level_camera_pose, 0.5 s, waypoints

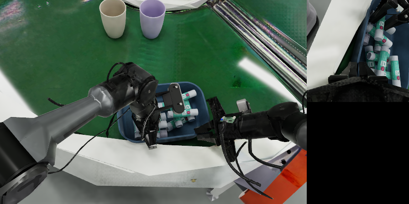R 159 660 268, -64 75 17, -35 -49 80, 4. L 25 666 286, 15 99 1, -20 2 98, 25. Camera 730, 5 88 47, 100 -6 0
R540665317436575517465451580004 L506667321515599501480502598025

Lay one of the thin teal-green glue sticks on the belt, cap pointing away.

R540665317436575518465451580001 L507667321515599502481501598010
